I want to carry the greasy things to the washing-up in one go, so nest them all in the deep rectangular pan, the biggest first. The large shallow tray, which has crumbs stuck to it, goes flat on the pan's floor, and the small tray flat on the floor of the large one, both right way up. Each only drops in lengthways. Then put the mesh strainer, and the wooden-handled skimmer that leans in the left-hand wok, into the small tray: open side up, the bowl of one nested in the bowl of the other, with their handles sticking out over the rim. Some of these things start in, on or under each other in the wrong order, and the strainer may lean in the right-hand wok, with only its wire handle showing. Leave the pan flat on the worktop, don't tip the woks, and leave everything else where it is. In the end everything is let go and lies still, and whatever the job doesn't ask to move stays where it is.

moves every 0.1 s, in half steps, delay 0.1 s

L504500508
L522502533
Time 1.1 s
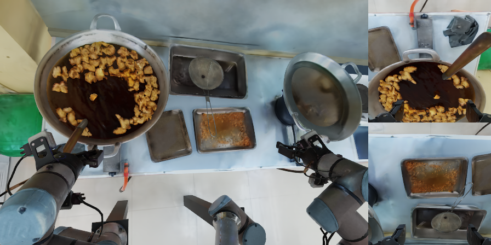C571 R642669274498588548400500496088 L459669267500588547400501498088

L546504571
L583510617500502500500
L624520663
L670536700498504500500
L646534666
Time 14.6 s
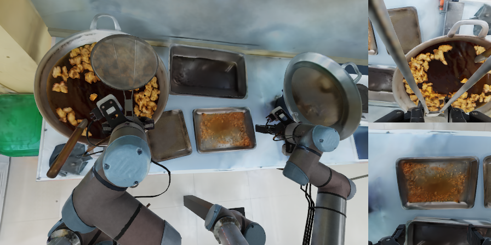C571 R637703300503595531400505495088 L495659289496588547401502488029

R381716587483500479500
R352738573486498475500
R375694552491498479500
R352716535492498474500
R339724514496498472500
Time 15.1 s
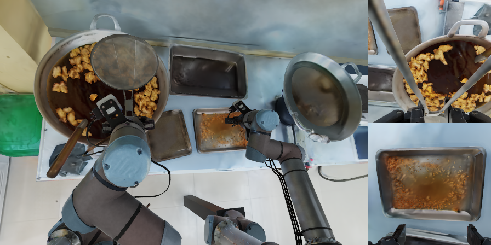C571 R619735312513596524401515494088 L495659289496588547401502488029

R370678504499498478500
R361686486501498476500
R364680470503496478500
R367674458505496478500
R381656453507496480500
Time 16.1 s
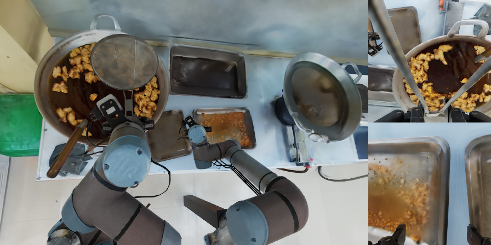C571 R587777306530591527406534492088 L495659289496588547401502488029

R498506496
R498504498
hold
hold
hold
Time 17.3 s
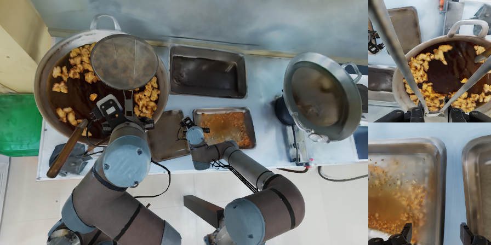C571 R586780306531591527406534492057 L495659289496588547401502488029

R502532500500500500480
R502532500500500500489
R502530500500500500489
R502530500
R504528502
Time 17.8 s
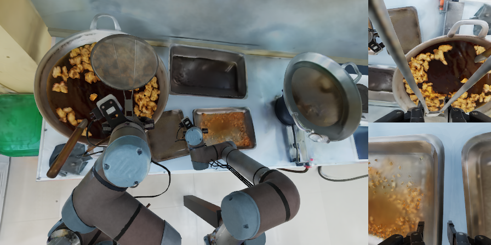C571 R586785306531591527406534492036 L495659289496588547401502488029

R504526502
R504524502
R504520502
R504518502
R504518504
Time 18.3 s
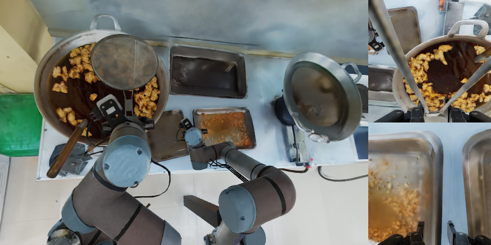C571 R587788306531591527406534492036 L495659289496588547401502488029

R504516504
R504514504
R502512504
R502510504
R502510504
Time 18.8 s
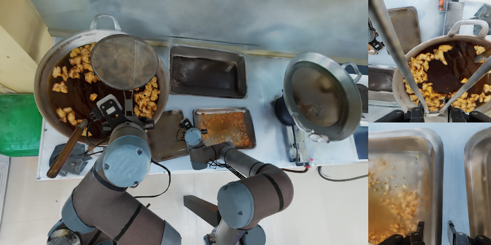C571 R588791306531591527406534492036 L495659289496588547401502488029

R502508504
R502508504
R502508506
R502506506
R502506506
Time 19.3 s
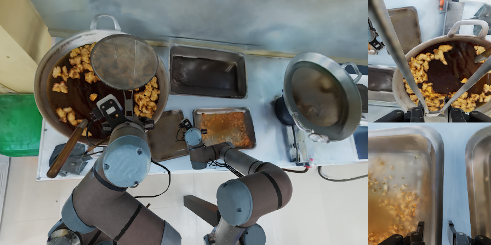C571 R588792307531591527406534492036 L495659289496588547401502488029

R502506504
R502506504
R502506504
R502506504
R502506504
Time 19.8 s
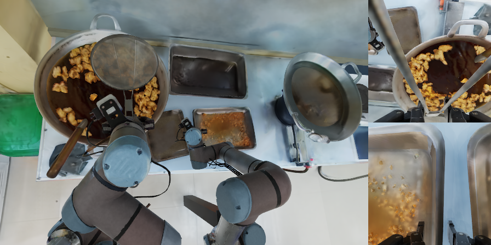C571 R588793307531591527406534492036 L495659289496588547401502488029

R500506504
R500504504
R500502504
hold
hold
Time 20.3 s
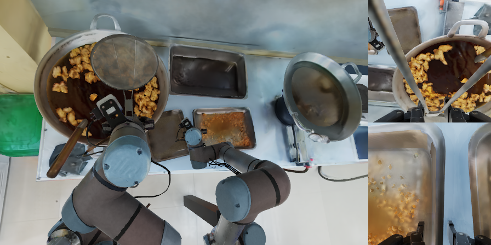C571 R589794308531591527406534492036 L495659289496588547401502488029

hold
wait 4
R500500500498500500464
R500500500498500500464
R500500498498500500464
hold
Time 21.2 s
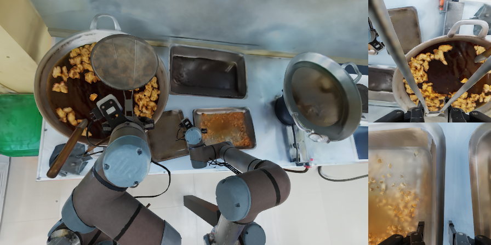C571 R589794308531591527406534492021 L495659289496588547401502488029

R500500500500500500479
R500500500500500500494
R498500500502500500494
R498500500502500500494
hold
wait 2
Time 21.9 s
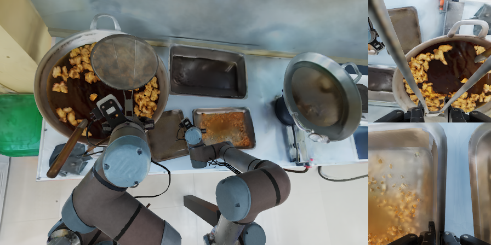C571 R588794308531591527406534492007 L495659289496588547401502488029

hold
R502496498
R502492498
R502470500
R502448500
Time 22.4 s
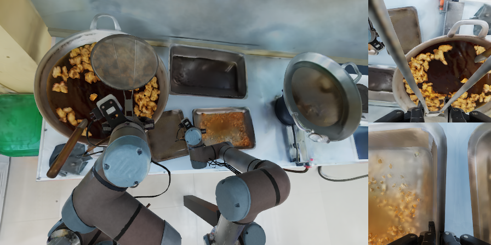C571 R588793308531591528406534492007 L495659289496588547401502488029

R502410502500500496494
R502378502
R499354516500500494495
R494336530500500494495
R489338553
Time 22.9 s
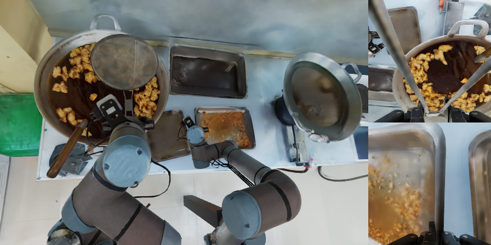C571 R588780308532591527407535492004 L495659289496588547401502488029

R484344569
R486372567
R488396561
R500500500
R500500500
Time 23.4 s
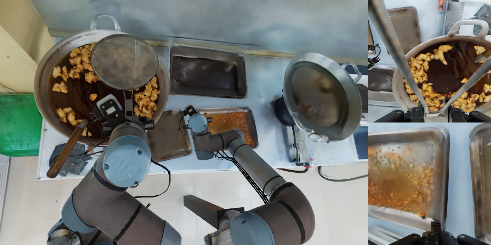C571 R586759317534590527407537492000 L495659289496588547401502488029

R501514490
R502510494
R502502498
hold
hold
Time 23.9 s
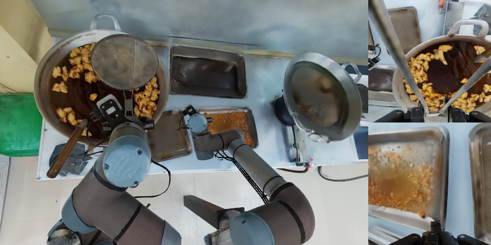C571 R586761316534590527407537492000 L495659289496588547401502488029

R504508496498500500527
R504516492498500500527
R507526488498500500527
R507534484498500502527
R509540481498500502512
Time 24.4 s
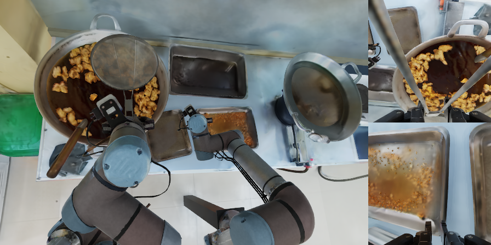C571 R587763315534590527407537492028 L495659289496588547401502488029

R509540481
R509542479
R509544479498502502500
R509544479
R509544479496502502500
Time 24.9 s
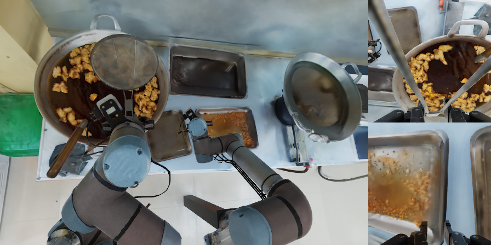C571 R588769312533591526407536492028 L495659289496588547401502488029

R509540481
R509540481
R509542481
R509544481
R509546481498500502500
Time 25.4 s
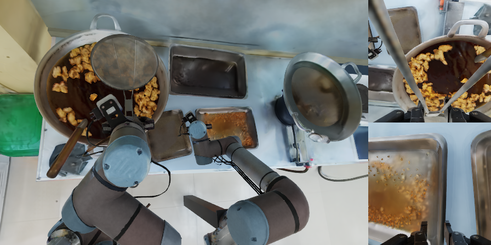C571 R589775309533591525407535492028 L495659289496588547401502488029

R507538484
R505538488
R505538490
R504540492
R504540494
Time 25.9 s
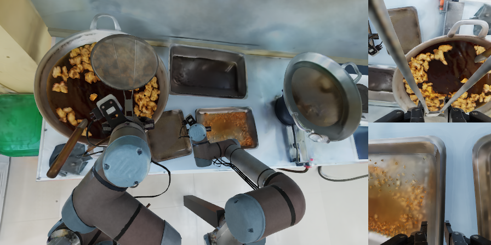C571 R590781307532592524407535492028 L495659289496588547401502488029

R502532494
R502530496
R502528498
R504528500
R504526502
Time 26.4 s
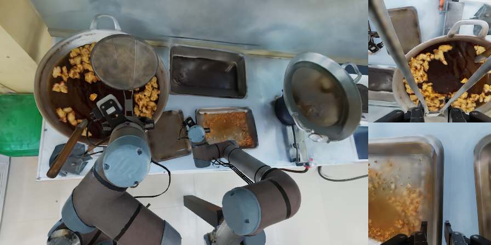C571 R591786307532592524407535492028 L495659289496588547401502488029

R504526502
R502522502
R502520502
R502518504
R504516504
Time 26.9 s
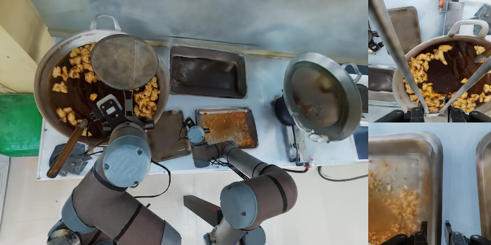C571 R591789307532592524407535492028 L495659289496588547401502488029

R504514504
R504512504
R502512506
R502510504
R502508504
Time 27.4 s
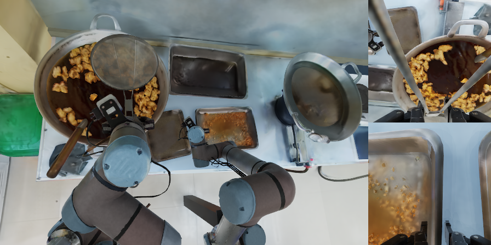C571 R592792307532592524407535492028 L495659289496588547401502488029

R502508504
R502508504
R502508504
R502506506
R502506506
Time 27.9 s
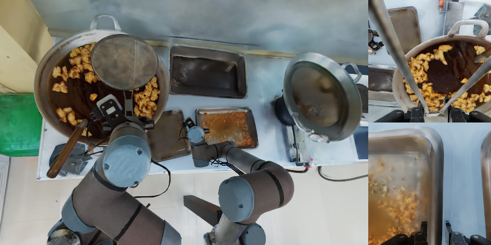C571 R592793307532592524407535492028 L495659289496588547401502488029

R502506506
R502506504
R502506504
R500506504
R500506504
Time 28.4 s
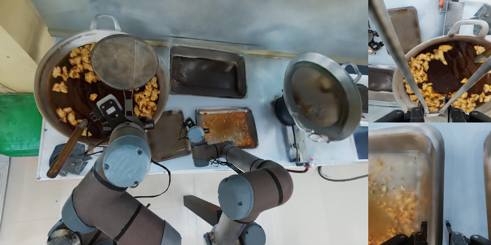C571 R593794307532592524407535492028 L495659289496588547401502488029

R500506504
R500504504
hold
hold
hold
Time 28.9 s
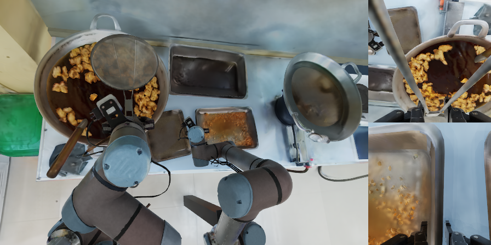C571 R593795308532592524407535492028 L495659289496588547401502488029

hold
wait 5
R500500498498500500473
R500500498498500500473
R500500498498500500473
hold
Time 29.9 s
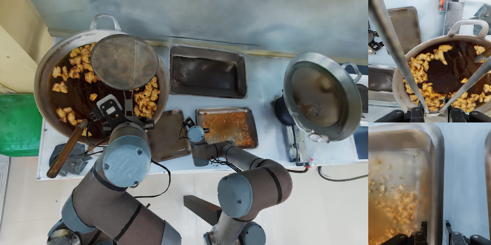C571 R593795308532592523407534491012 L495659289496588547401502488029

R500498500500500500488
R500498500500500500494
R500498502500500500494
R500498502500500500494
hold
hold
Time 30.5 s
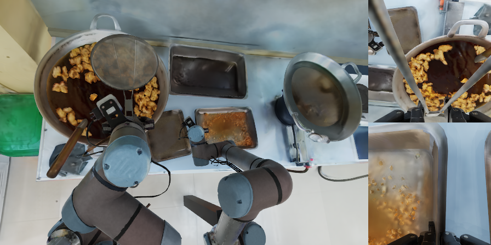C571 R593795308532592523407535491007 L495659289496588547401502488029

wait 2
R500496500
R500492500
R500480500
R500470500
R500456498
R500446498500500496495
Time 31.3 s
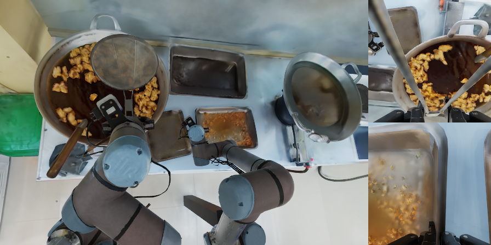C571 R593793308532592523407534491006 L495659289496588547401502488029

R502440498
R502436498502500494495
R502444500502500494495
R500452500
R502468500
